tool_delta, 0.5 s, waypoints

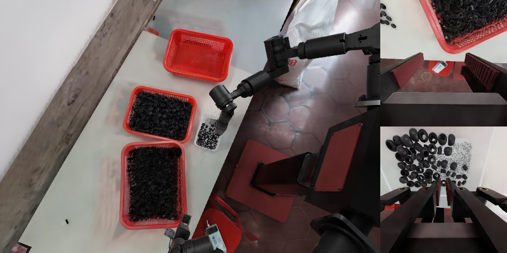R 145 1208 280, 0 100 0, 32 0 95, 11. L -40 1061 -171, -3 100 3, 39 -2 92, 86. Camera 1245, 0 97 24, 100 0 0

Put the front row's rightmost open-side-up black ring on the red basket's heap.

R500500505500500500502 L498498501
